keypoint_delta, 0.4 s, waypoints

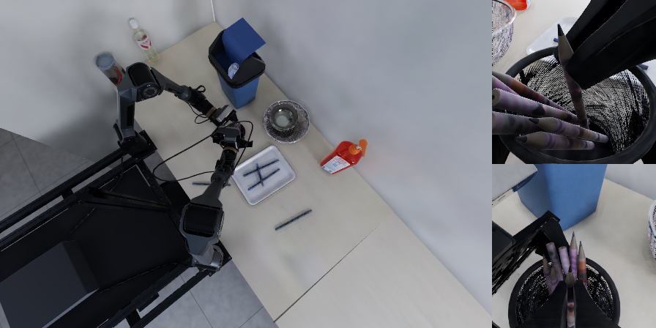R -46 795 359, 13 50 85, 99 -1 -15, 7. L -56 844 372, 72 41 -56, -61 0 -79, 86. Camera 911, 0 97 26, 100 0 0

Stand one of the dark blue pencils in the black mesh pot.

R498494492480504500518502495 L500500500510500513490500487
